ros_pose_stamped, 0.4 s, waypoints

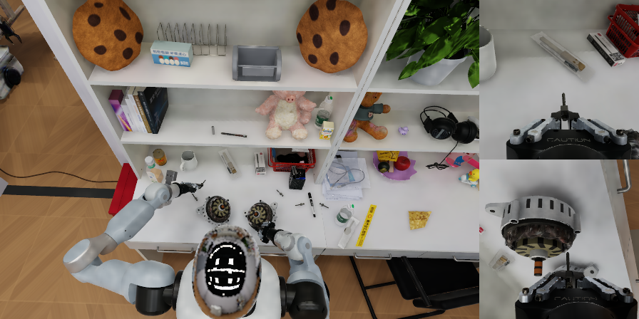R 348 -83 131, 52 49 -70, -85 37 -37, 10. L 561 195 96, 54 -49 -68, -39 -86 31, 10. Camera -143 -26 1368, 57 2 -82, 5 -100 1
right_pose: {position: {x: 0.3476, y: -0.0830, z: 0.1310}, orientation: {x: -0.559, y: 0.732, z: 0.041, w: 0.388}}
right_gripper: {position: 0.0103}
left_pose: {position: {x: 0.5609, y: 0.1951, z: 0.0963}, orientation: {x: 0.907, y: -0.136, z: 0.332, w: 0.222}}
left_gripper: {position: 0.0098}

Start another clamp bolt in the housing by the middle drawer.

right_pose: {position: {x: 0.3544, y: -0.0915, z: 0.1449}, orientation: {x: -0.562, y: 0.730, z: 0.044, w: 0.388}}
right_gripper: {position: 0.0000}
left_pose: {position: {x: 0.5731, y: 0.1869, z: 0.1044}, orientation: {x: 0.821, y: -0.404, z: 0.376, w: 0.149}}
left_gripper: {position: 0.0000}
